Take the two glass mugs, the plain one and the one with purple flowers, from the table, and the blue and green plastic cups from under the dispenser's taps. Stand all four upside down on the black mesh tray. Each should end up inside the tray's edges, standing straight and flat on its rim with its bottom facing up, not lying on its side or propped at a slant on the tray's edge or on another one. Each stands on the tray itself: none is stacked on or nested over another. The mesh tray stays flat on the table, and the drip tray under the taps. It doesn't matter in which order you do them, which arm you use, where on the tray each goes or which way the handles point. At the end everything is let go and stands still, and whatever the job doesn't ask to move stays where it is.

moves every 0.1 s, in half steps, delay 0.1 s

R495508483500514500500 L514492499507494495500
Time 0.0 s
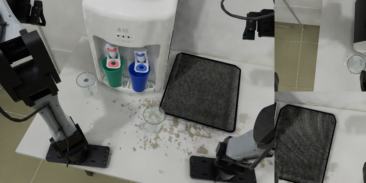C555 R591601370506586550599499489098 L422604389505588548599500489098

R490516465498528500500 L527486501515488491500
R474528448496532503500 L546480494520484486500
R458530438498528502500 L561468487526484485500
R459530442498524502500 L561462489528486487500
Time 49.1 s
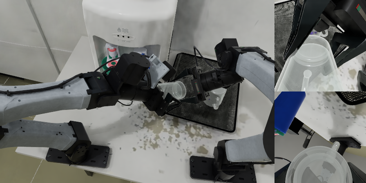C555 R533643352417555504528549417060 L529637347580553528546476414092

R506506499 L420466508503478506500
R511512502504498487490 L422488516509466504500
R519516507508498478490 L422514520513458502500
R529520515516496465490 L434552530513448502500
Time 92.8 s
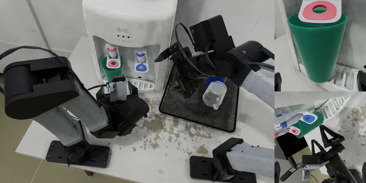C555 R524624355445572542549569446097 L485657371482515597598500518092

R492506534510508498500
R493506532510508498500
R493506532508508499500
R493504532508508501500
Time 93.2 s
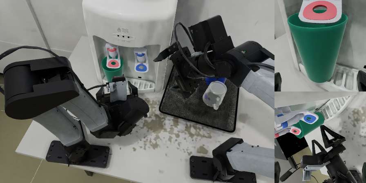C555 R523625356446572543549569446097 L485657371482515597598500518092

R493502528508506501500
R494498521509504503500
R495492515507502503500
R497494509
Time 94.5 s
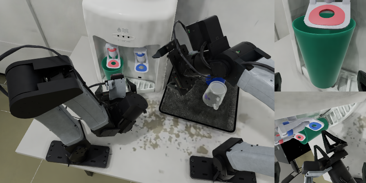C555 R523625360446570547547571448097 L483657374477515596597500524092

L515496528
L517496527500502498500
L517498527
L517496527500502498500
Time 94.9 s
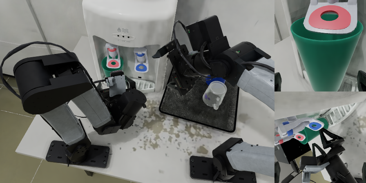C555 R523625360446570547547571448097 L482657377474515596597501526092

L515496530
L515496530
L514498530
L516498532500506498500
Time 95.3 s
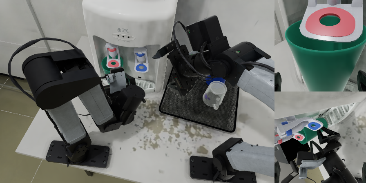C555 R523625359446571546547571447097 L481657381472515595596501528092

L518496531500506498500
L519496527502508498500
L514496524502506498500
L510500523
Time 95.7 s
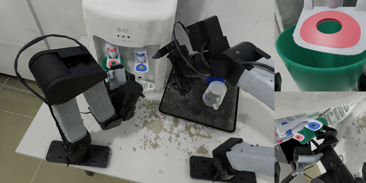C555 R523625359446571546547571447097 L481657383472515595596500529092

L508498523500504498500
L508498523
L513498518
L515500514
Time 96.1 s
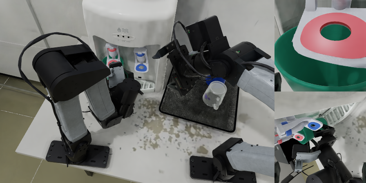C555 R523625359446571546547571447097 L480657386470515594595499530092

L516500509500506498500
L516500509
L516500509
L514500510
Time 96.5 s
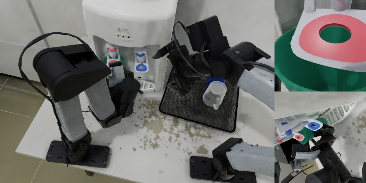C555 R523625359446571546547571447097 L480657386471515595596499529092

L511502506
L507502503
L504500501
hold
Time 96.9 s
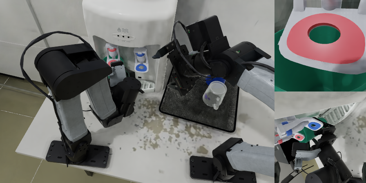C555 R523625359446570546547571447097 L482657387473516595596499528092

hold
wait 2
L500500500500500500495
L500500500500500502495
L500500500500500502491
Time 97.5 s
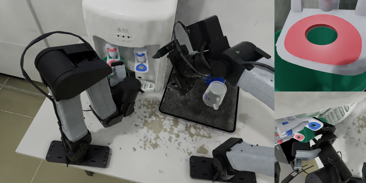C555 R523625359446570546547571447097 L482657387473515595596499527086

L500500500500500500491
L500500500500500500491
L500498500500500500491
L500498500500500500491
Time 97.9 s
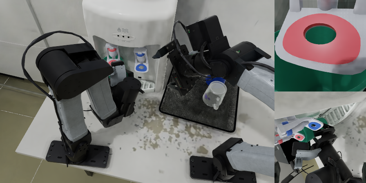C555 R523625359446570546547571447097 L482657387473515595596499527074

L500498500500500500491
L500500500500500500491
L500500500500500500495
L500498500500500500495
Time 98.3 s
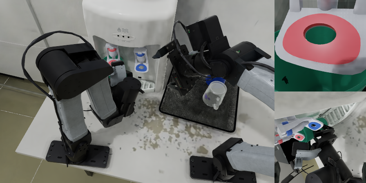C555 R523625359446570546547571447097 L482657387473515595596499527070

L496500499500498500495
L491502497500496500506
L496500487
L498498476
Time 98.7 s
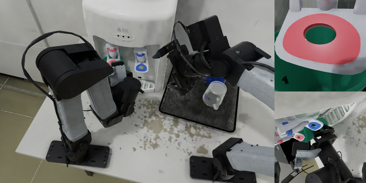C555 R523625359446570546547571447097 L482657387473515595596500527070

L498500466500498500500
L499502460502500498500
L494508456500500500500
L490510457
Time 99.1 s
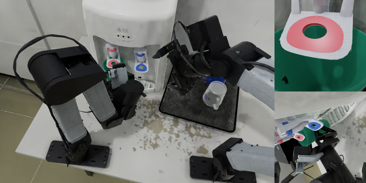C555 R523625359446570546547571447097 L484656382476515596597498524070

L491510459500500500500
L489512459
L487516462499500504500
L487514464501500504500
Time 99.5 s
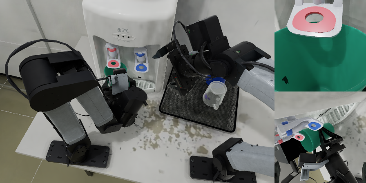C555 R523625359446570546547571447097 L486657377480516597598497521070

L482514469
L480512469
L482514469500500502500
L483516464498502502500
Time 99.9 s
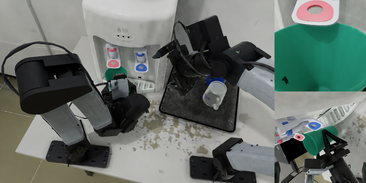C555 R523625359446570546547571447097 L487658373482516597598496519070

L492524465491508504500
L498528466486510502500
L499528484477504494500
L502530500467498484500
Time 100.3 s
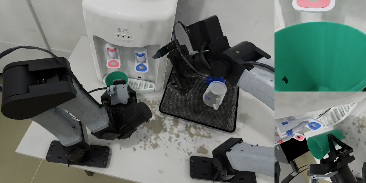C555 R523625359446570546547571447097 L488660368488521597599495513070

L496528511461492475500
L490530512457490473500
L485530509454490472500
L487528504454490470500
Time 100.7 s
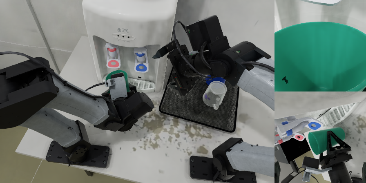C555 R523625359446570546547571447097 L488662372488543590596481522070

L488524500455490465500
L489522494457492465500
L489518486457492463500
L491514481459492463500
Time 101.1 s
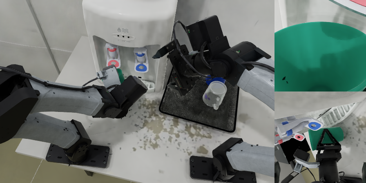C555 R523625359446570546547571447097 L485663373493561579589468533070

L491510473458490461500
L490508467458490461500
L491506459458490459500
L493504452460490458500
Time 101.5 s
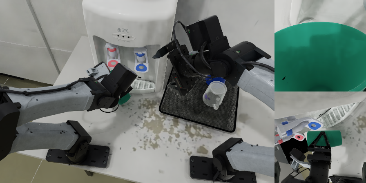C555 R523625359446570546547571447097 L483662371501572569580458543070

L499504447460490456500
L504502444460490456500
L510500443460488456500
L516496444459488454500
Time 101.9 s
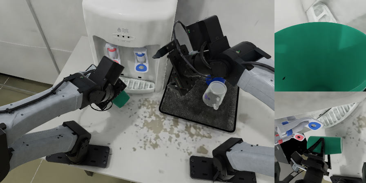C555 R523625359446570546547571447097 L483661364516582555565449557070

L523494445459490454500
L527490448461490454500
L536484449461490452500
L538480453463490452500
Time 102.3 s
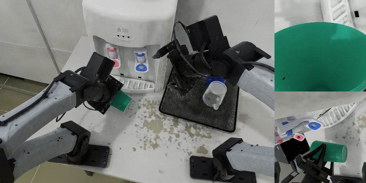C555 R523625359446570546547571447097 L485659359529585544552447567070

L541474458463490450500
L544470460463490450500
L548464463463490450500
L551458465463492450500
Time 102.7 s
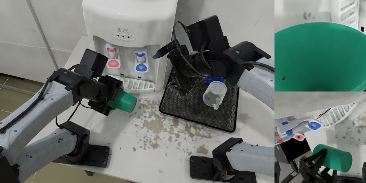C555 R523625359446570546547571447097 L490656354546582533536449578070

R505500505502504498500 L551454468463492450500
R508500509504508497500 L550452473461492450500
R502502500509506492500 L548450475459494451500
R496502491514506489500 L547446479459494451500
